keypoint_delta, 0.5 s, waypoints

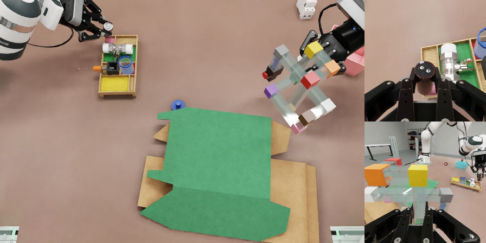R 300 633 413, -80 44 -42, -47 -1 88, 24. L -228 737 633, 67 72 19, -2 28 -96, 30. Camera 834, 1 92 40, 100 -1 0

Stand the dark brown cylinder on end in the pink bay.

R500500500488499522511500479 L499501497500492528498509471
